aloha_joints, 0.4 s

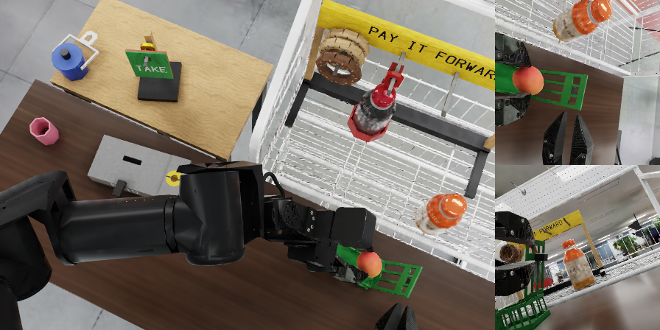R joints 24 -32 52 -113 -134 -35 53, 311 -130 97, 100 4 7, 5 39 -92, 24. L joints -37 41 -60 -119 32 51 -25, 364 -52 84, 12 -70 -70, -99 -16 0, 30. Camera 190 89 985, 27 12 -96, 40 -92 0
[-0.654, 0.717, -1.050, -2.080, 0.559, 0.891, -0.434, 0.32, 0.412, -0.566, 0.902, -1.978, -2.336, -0.611, 0.919, 0.26]

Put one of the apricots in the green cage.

[-0.683, 0.698, -1.080, -2.043, 0.545, 0.886, -0.461, 0.26, 0.412, -0.566, 0.902, -1.978, -2.336, -0.611, 0.919, 0.27]
